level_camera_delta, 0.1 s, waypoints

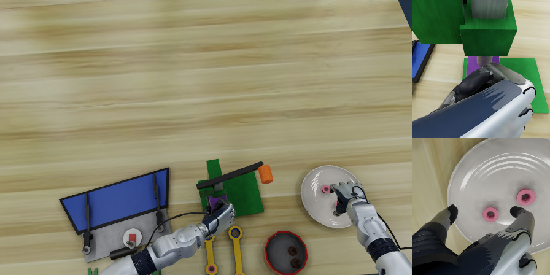R 348 959 245, 1 99 -16, 5 16 99, 58, tips 17 60 138, 18 132 135, -1 78 86, -15 79 84, -29 84 78. L 12 923 229, -12 67 73, 98 -1 18, 45, tips -8 71 135, -11 130 133, 4 82 83, 18 84 81, 32 88 73. Camera 1030, -2 90 43, 100 2 0

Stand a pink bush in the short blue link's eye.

R520509504509496484504t500500500i500500500 L501500500500500500455t500500500i500500500
